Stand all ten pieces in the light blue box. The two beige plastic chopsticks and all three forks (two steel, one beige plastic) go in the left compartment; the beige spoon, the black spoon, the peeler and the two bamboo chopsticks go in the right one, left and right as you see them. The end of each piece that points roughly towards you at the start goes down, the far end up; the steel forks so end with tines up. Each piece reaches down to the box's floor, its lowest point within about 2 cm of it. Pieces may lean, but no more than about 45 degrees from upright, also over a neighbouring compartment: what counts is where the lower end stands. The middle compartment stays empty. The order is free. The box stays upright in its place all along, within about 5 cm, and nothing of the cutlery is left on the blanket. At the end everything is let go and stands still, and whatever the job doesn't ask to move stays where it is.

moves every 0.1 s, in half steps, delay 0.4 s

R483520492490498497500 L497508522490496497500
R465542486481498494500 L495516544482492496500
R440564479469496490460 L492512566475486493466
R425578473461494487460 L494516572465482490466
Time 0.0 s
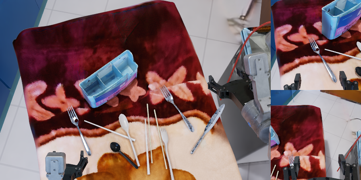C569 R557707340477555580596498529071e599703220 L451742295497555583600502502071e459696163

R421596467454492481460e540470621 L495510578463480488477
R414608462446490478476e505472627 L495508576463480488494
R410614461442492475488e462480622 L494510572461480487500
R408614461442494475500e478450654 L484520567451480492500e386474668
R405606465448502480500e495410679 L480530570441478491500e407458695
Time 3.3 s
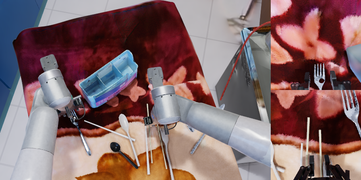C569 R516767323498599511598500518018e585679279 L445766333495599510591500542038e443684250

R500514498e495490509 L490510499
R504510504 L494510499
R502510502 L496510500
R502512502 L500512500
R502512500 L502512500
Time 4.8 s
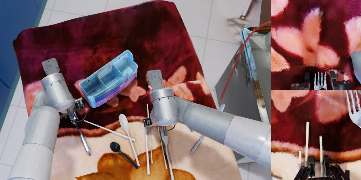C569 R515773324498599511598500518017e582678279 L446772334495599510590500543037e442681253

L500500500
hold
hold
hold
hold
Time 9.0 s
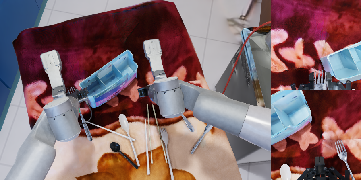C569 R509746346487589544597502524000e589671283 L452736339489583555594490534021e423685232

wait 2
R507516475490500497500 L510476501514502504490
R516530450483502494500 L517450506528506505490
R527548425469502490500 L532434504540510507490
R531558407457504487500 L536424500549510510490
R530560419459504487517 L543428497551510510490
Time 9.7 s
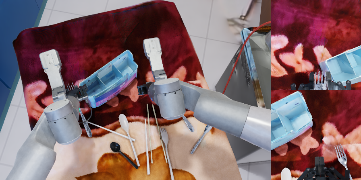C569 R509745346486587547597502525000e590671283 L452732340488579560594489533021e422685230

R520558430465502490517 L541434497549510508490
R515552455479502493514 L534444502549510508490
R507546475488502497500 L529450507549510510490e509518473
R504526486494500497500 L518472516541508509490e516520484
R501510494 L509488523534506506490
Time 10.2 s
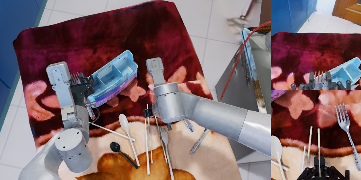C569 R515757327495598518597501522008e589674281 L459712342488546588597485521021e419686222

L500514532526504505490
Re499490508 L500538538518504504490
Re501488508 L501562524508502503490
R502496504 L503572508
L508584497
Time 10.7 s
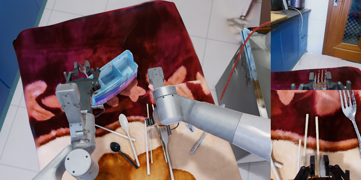C569 R517765322498599511598500521016e587676280 L464702347492507599599487509021e421689218

L509590493
L509590493e543530495
L507586495e547530497
L502568496
L502550496
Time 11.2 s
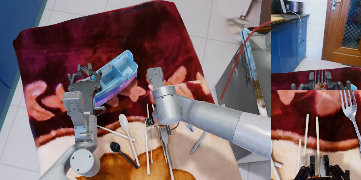C569 R517765322498599510598500522016e587675281 L463718350493501600599488507021e428694220

L504524498500500500514
L506510499500500500511
L506500501500500498509
L504500500
hold
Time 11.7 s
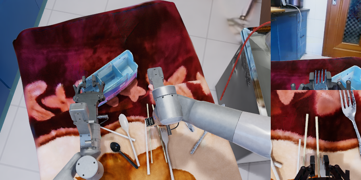C569 R517764322498599510598499522016e587675281 L464734349493502600599488507022e436698220

hold
hold
hold
hold
hold
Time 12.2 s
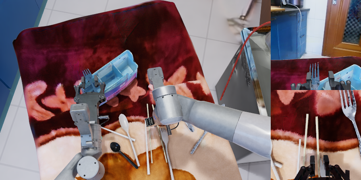C569 R517764322498599510598499521016e587675281 L464734349493502600599487507031e436699220

hold
L504496468498502502500
L505492438496502502500
L487492400481508506500
L478488379469514510500
L448478377462518514500
L431476385458520513500
L423478404466516514500e411376431
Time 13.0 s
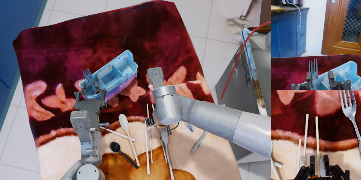C569 R517764322498599510598499521016e587675281 L465733341494505600599488506031e431696214

L431488419475512511500e440388447
L452512444483508506500
L466526466491504505500
L484520484
L493510493
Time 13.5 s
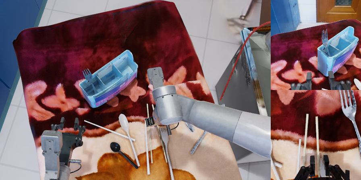C569 R517764322498599510598499521016e587675281 L451729314506537593600498494031e406673195

hold
hold
hold
hold
hold
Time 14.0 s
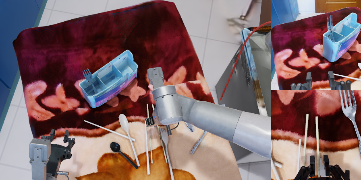C569 R517764322498599510598499521016e586675281 L446733307508543590600500492031e402664191

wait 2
R498516504500502500500
R497532508500504502500
R498538504
R500536498
R500528496
R500520496
R500510498
R498504498
hold
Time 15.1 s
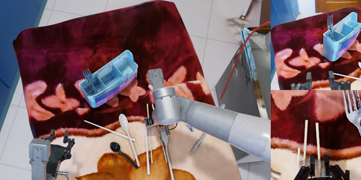C569 R516771323497599510598501520016e584676281 L446733307508543590600500492031e402664191

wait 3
R500506498500500498494
R500508498500500498494
R502508498
R506508499
R506508499500500500490
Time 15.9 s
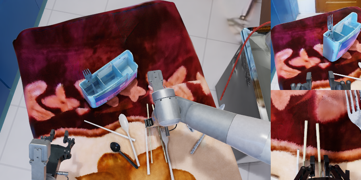C569 R516773323497599511598500520015e583677280 L446733307508543590600500492031e402664191

R508508499498500498491
R510506499
R508506499
R508488499
R508470499
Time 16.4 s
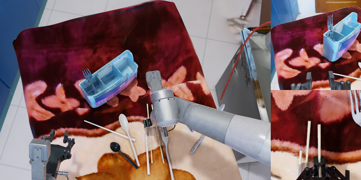C569 R515773323497599511598501520003e582677280 L446733307508543590600500492031e402664191

R504452504
R499444508
R499464506
R499486506
R502496504
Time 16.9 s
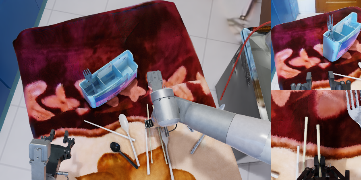C569 R517770322499600509598499520003e583676280 L446733307508543590600500492031e402664191

R502496504
R502496504
R502496504
R502498502
R500498502
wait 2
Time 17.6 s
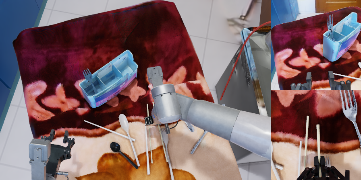C569 R516765323499600510598499520003e585674282 L446733307508543590600500492031e402664191

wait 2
R490480531512498503498
R481460562521496507498
R470432587537494512498
R464416599547492513498
R466412587553488514498
R469414575554488516498
R475422558554488516498
R478424550555488514498
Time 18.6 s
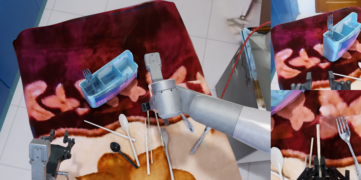C569 R512755337492595529597501523003e587672283 L446733307508543590600500492031e402664191

R479434540553488514498
R480440536553488514498e520520482
R478450532551488514498e510528479
R474458529551488514498
R468468531547490511498
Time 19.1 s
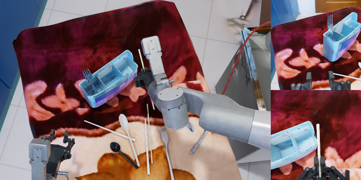C569 R504732356475566571595500533003e594669283 L446733307508543590600500492031e402664191

R457480527541490511498
R447502524533492508498
R441524521526494505498
R459556507512496501498
R484578498
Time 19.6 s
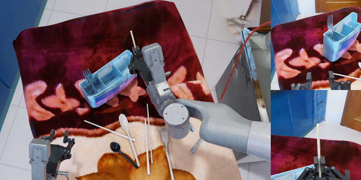C569 R497718366462523589591495541003e593674280 L446733307508543590600500492031e402664191

R503592494e456544465
R503594490e450544460
R507578491
R501558492
R498528496
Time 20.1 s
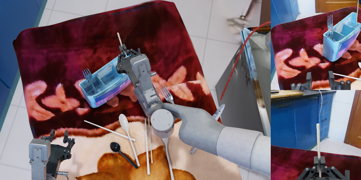C569 R488727370458507590590492543003e577681277 L446733307508543590600500492031e402664191

R498512496
hold
hold
R500502498500500500516
R500502498500500500516
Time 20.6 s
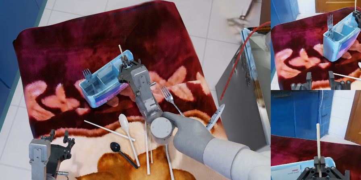C569 R489740369458508590590491542003e569687271 L446733307508543590600500492031e402664191

R500502498500500500513
hold
hold
hold
hold
R511494475496500500500
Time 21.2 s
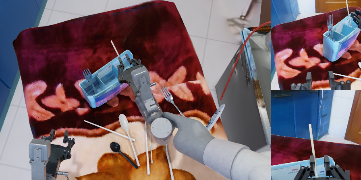C569 R489741369458508590590491542017e570687271 L446733307508543590600500492031e402664191

R524486448492500497500
R531492425473500491500
R530496413457502485500
R520494416451502484500
R511500425451504484500e544488499
R504508432451504484500e517498496
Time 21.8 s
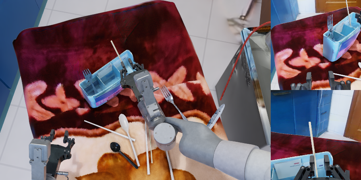C569 R492740362460515590590492542017e578687272 L446733307508543590600500492031e402664191

R502516434450504484500
R499518439450504482500
R495514443451504484500
R492516445451504484500
R494520445452504482500
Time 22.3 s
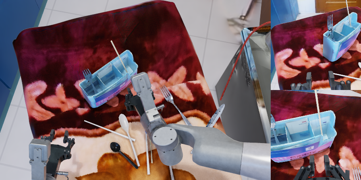C569 R497744341469559574591496541017e592683273 L446733307508543590600500492031e402664191

R494520445452506482500e445504506
R495520443452506482500e441498507
R495526437452506482500
R497528437454504483500
R497534439457504485500
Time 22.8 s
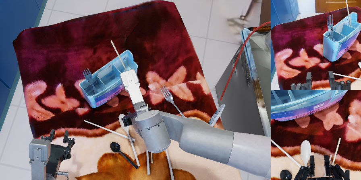C569 R497750325485591539592499538017e584682276 L446733307508543590600500492031e402664191

R502538452466502484500
R502540468479502490500
R502538480491500495500
R501524488
R501510492
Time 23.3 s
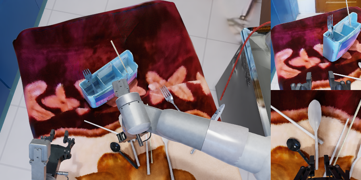C569 R496760306501600495594501534017e570679278 L446733307508543590600500492031e402664191

hold
Re499492506
R502516500
R504530504500502498500
R504536500
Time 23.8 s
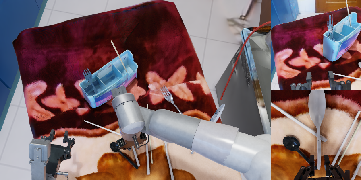C569 R496764303503600491594500533017e565679278 L446733307508543590600500492031e402664191

R499532494
R500524496
R500518496
R500512498
R500510498
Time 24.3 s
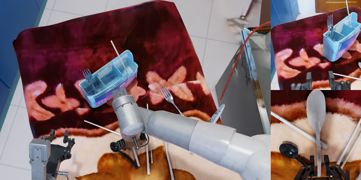C569 R497770304503600491595500532017e563679278 L446733307508543590600500492031e402664191

R498508496
R502508496
R502510496500500500483
R504510496498500500483
R506508497498500500491
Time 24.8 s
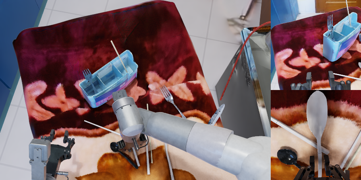C569 R496773304503600491595500533017e562679277 L446733307508543590600500492031e402664191

R504506496
R504488496
R504470496
R500454500
R498448504
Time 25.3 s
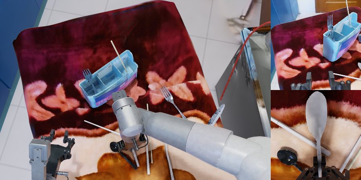C569 R496773304503600490594500533005e562679277 L446733307508543590600500492031e402664191

R500468504
R500488504
hold
hold
hold
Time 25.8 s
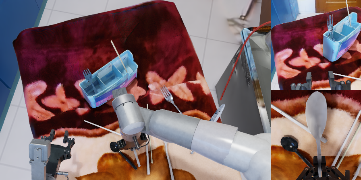C569 R497765303503599490594500533005e565678279 L446733307508543590600500492031e402664191

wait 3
R499478506511494507496
R499454512524490517496
R501444540533484528496
R503446565537480532496
R509450580540480533496e592474507
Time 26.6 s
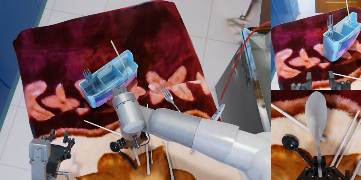C569 R497764304502600492594501533005e568678279 L446733307508543590600500492031e402664191

R507452579540480533496e587476500
R513460578541480531496
R513462576541480531496
R518468575539480531496
R519468577539480531496
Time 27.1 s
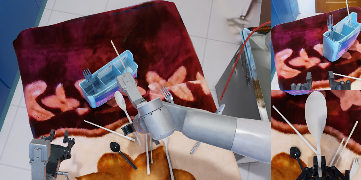C569 R496751318475594522586511550005e588674281 L446733307508543590600500492031e402664191

R521472581539482531496
R522476587539482531496
R515480598537482528496e499518488
R508484606535484526496e468530498
R479492590527490523496
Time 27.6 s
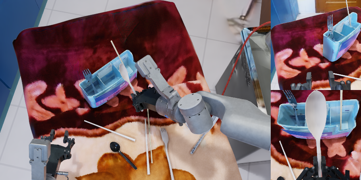C569 R498739340443568546571513569005e605670278 L446733307508543590600500492031e402664191

R462502570520492516496
R456526545511494509496
R468548535505498505496
R484568512
R498578496
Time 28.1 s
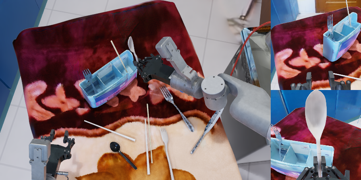C569 R497734363422536552557505582005e600674277 L446733307508543590600500492031e402664191

R505570493
R501554492
R501528494500500498514
R500512498500500500514
R500504498500500500511
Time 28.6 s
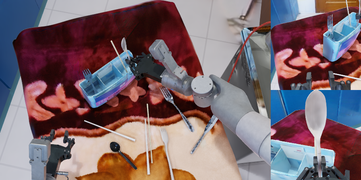C569 R492746369420530552555503583005e581680278 L446733307508543590600500492031e402664191

hold
hold
R500504498
hold
hold
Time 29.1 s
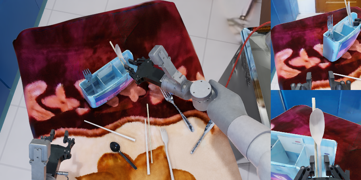C569 R492751368420530552556503583017e575682276 L446733307508543590600500492031e402664191

hold
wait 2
R524492485498500498500
R548486467496500496500
R559490438486504482500
R533494445486502482500
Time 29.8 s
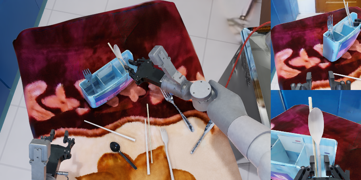C569 R492751368420531552556503583017e577682276 L446733307508543590600500492031e402664191

R527486425484500478500
R508500410474506465520
R482506393466506460520
R453504398466502462514e479502510
R452508408468504460500e448516512
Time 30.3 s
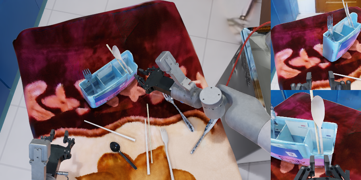C569 R502750357426544551558504581017e597678275 L446733307508543590600500492031e402664191

R446506411468506460500
R444508409466506460500
R444508411468506462500
R443514405468506462500
R448524407472504467500
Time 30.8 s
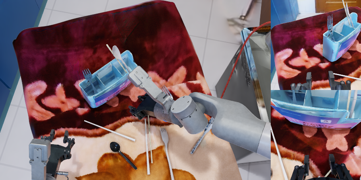C569 R498754333454581536566504575036e597676276 L446733307508543590600500492031e402664191

R451530416477504473500
R470536446488504484500e434488500
R480538465493502493500e463480510
R500522496
R500506500
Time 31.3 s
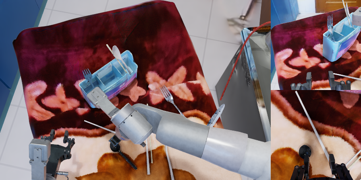C569 R485760307489599510571500571036e570682276 L446733307508543590600500492031e402664191

hold
hold
hold
R502514504
R501528506
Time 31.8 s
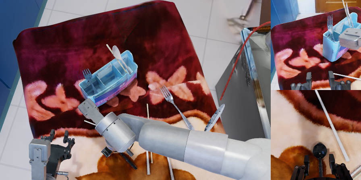C569 R483765303493599507571500570036e561680276 L446733307508543590600500492031e402664191

R502534504
R502532500e489490505
R502524498e493488509
R504514504
R500508500502500500464
R500502500502500500464
R500502498500500500473
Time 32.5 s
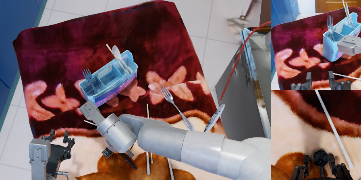C569 R483771304492599507572501570036e560680276 L446733307508543590600500492031e402664191

R502502500500500498473
R502502500500500498473
R502486500
R502472500
R500456504
